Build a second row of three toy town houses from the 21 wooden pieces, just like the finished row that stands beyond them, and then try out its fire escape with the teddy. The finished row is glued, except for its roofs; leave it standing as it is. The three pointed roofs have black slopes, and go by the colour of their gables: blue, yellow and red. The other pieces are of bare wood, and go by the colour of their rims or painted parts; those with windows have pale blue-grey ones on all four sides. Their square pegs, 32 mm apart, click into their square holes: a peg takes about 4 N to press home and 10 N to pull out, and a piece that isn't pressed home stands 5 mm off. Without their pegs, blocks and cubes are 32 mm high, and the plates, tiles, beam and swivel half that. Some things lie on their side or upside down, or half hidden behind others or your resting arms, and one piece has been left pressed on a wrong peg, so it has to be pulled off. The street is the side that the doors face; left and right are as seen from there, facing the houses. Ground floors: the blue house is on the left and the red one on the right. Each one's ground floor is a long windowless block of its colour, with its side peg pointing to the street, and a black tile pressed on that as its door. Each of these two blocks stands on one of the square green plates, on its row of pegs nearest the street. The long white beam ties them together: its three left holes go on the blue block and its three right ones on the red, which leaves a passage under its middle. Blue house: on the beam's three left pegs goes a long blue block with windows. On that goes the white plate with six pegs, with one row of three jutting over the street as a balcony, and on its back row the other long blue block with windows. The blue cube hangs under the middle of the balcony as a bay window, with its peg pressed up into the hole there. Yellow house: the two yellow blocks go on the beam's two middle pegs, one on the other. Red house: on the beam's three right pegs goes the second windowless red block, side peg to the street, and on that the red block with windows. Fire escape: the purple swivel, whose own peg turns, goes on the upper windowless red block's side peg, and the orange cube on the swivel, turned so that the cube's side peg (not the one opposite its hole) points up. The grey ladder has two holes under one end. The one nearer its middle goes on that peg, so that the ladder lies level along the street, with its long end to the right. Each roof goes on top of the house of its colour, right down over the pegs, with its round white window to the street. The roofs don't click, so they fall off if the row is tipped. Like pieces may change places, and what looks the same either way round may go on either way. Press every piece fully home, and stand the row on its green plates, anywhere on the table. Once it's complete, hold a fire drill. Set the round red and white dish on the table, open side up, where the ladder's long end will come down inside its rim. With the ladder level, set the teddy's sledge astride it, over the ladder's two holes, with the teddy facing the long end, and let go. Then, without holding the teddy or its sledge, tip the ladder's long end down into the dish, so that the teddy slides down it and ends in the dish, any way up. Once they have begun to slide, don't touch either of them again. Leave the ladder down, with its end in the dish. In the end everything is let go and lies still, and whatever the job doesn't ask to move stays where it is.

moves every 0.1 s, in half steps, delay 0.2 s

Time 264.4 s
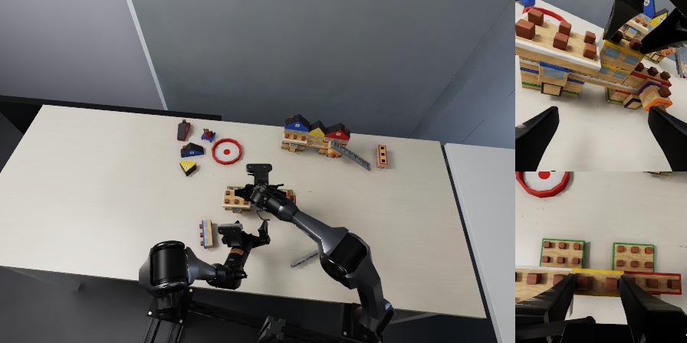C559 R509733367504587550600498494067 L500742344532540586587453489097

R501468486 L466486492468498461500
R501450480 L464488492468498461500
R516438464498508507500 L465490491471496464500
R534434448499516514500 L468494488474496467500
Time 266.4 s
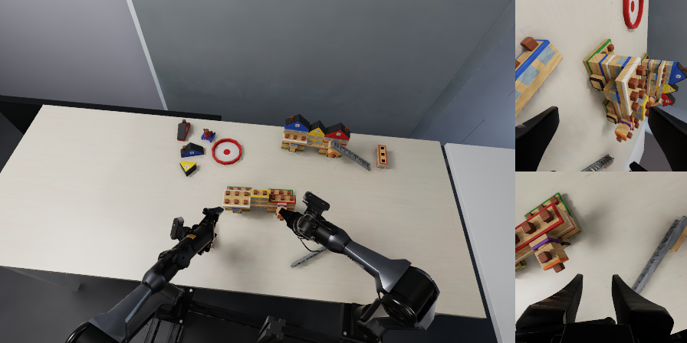C559 R543735336510594533579513440033 L471735342541560569525420555097

R546536467491534508500 L471504491475484493500
R547542466490536506500 L469504492473482494500
R543536470491532505500 L474504491475484496500
R541544471489532502500 L474508491472484495500
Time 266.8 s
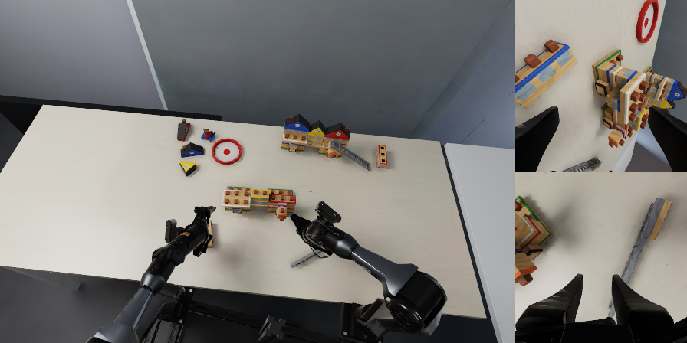C559 R550741331513595527568511428033 L467735341538565566514425565097

R541552471486534499500 L472514493468482497500
R535548477487530498500 L476514491470484497500
R528552480483524493500 L475518490466484498500
R522552486482518492500 L472520490460482498500
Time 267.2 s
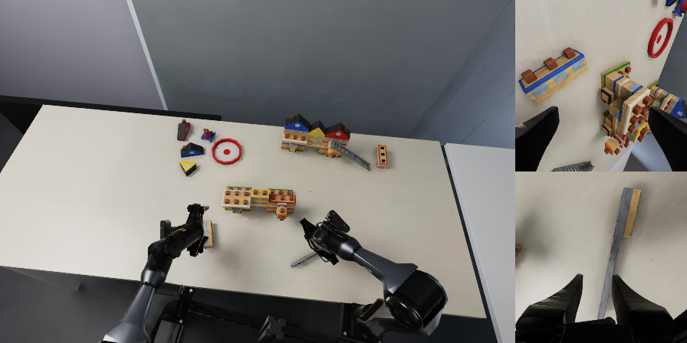C559 R558749325518597518554505416033 L462735341532574559503437577097

R516538491486512493500 L469526490453482499500
R507520493492508497500 L469528490451480498500
R503508495496506501500 L472532487449482500500
R502504496497506503500 L475534487449484500500
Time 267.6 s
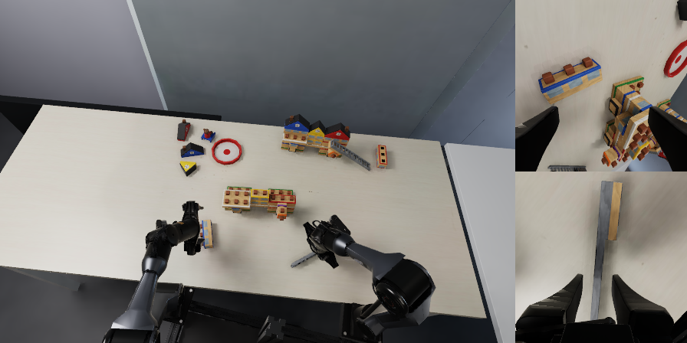C559 R560755324523597510549498413033 L458738341528585545494455589097

R502504496499506501500 L480538486450488501500
R502504496 L482538486455490500500
R502502496 L487534488463492501500
R502502496 L489528488470494500500
